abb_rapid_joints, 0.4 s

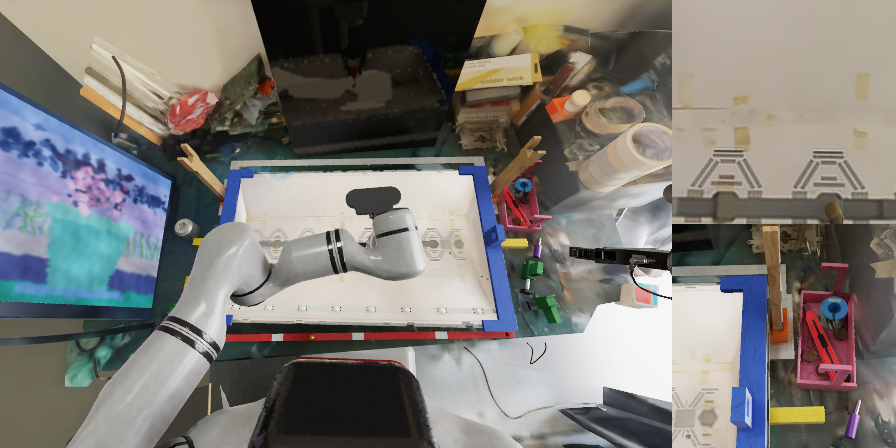R joints 0 60 -58 -110 -100 -105 190, 278 -433 242, 34 0 -94, 0 -100 0, 53. L joints -85 -123 122 62 135 92 -262, 326 -52 77, 21 4 -98, 1 -100 -3, 33. Camera 146 -4 750, 35 6 -94, 2 -100 -6
T_ROB_R: MoveAbsJ [0.1,60.4,-57.8,-109.9,-99.6,-104.9,190.1], vmax, fine, tool0;
T_ROB_R: g_MoveTo 52.9;
T_ROB_L: MoveAbsJ [-84.6,-122.6,122.0,62.3,134.7,92.2,-262.4], vmax, fine, tool0;
T_ROB_L: g_MoveTo 32.8;

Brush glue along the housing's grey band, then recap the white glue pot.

T_ROB_L: MoveAbsJ [-88.7,-122.9,124.2,58.5,129.9,82.4,-264.8], vmax, fine, tool0;
T_ROB_L: g_MoveTo 26.5;
